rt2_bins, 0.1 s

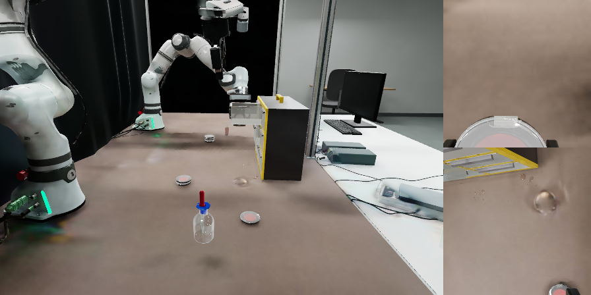R 525 -398 435, 11 38 -92, -6 -92 -39, 80. L 615 254 109, -1 -36 -93, -100 4 0, 62. Camera 557 -1227 462, -3 95 -32, 100 4 1

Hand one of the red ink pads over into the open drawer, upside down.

0 125 138 124 137 127 128 24 123 122 134 118 128 128 193
